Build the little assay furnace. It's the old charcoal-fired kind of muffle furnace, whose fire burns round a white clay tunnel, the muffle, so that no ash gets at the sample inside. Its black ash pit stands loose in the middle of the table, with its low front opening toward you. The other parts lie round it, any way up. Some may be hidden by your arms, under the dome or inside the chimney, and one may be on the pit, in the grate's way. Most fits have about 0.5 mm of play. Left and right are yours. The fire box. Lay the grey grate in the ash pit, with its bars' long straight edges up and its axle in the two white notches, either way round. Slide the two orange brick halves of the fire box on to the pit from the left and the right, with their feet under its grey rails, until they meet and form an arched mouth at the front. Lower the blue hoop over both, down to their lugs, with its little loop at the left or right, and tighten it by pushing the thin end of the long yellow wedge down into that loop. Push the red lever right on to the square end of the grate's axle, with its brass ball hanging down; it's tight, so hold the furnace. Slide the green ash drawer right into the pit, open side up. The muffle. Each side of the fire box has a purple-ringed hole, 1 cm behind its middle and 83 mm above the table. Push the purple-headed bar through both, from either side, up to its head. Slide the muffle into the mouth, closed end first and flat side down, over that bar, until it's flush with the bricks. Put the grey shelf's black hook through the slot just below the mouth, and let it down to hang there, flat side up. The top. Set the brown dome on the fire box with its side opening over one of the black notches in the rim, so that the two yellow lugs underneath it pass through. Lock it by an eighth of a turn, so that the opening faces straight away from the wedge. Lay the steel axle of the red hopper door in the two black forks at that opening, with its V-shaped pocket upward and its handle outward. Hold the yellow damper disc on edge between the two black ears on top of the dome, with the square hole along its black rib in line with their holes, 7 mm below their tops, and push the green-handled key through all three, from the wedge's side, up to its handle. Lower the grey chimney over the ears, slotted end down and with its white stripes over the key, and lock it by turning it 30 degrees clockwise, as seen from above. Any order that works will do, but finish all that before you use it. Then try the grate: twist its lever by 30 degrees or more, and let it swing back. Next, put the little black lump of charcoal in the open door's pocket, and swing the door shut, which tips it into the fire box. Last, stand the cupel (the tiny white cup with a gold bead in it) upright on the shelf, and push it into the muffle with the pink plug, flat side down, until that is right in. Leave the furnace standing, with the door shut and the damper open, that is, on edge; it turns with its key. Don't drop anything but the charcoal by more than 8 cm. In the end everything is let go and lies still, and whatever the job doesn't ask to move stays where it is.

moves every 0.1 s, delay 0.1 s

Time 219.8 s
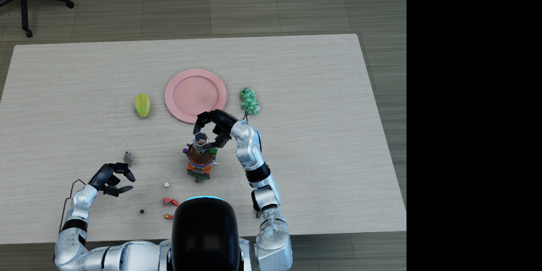C567 R495708335418527450449501586042e541707292 L440733308587547483517503598012e420693254

R499511499
R500508499
R500505499
R500503499
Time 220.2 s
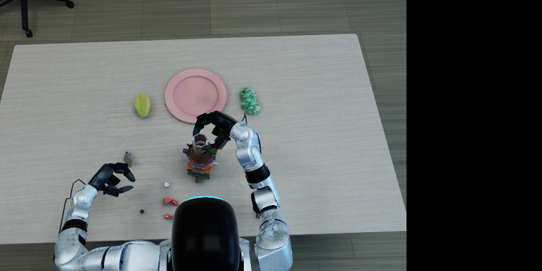C567 R495710335418526450448501585042e541708291 L440733308587547483517503598013e420693254

R500503499
R501503499
R501503499
hold
hold
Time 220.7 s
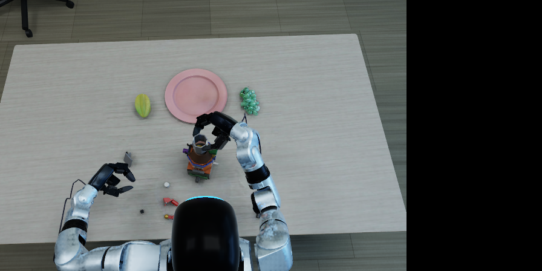C567 R495711334418526450448501585042e541708291 L440733308587547483517503598013e420693254

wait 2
R500501500500500501490
R500502500
R500502501
R499502500
R499503500
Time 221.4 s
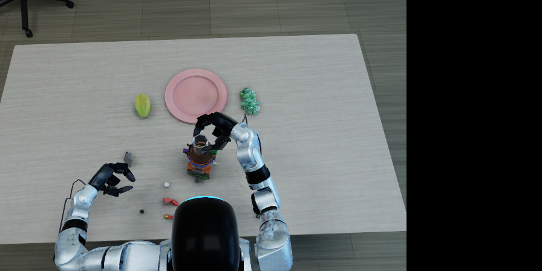C567 R495711335417526450448501586042e542709291 L440733308587547483517503598013e420693254

R499503500
R499503500
R499503500
R499503500
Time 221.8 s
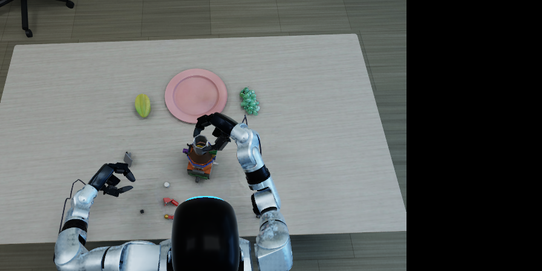C567 R495713335417526450448501586042e542709290 L440733308587547483517503598013e420693254

R499503500
R499503500
R499503500
R499502500
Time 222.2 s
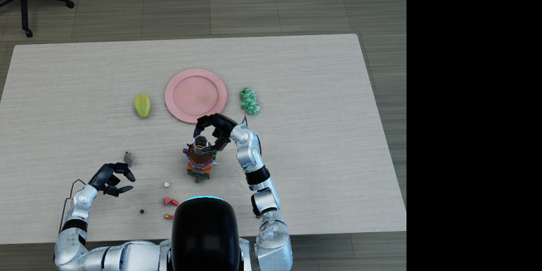C567 R495714335417526450448501586042e541709290 L440733308587547483517503598013e420693254

hold
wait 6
R500501499
R500502500
R500502500
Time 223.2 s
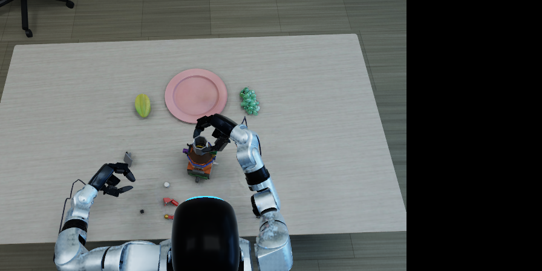C567 R495715335417525450448501585042e541710290 L440733308587547483517503598013e420693254

R499502500
R500503500
R500503500
R500503500
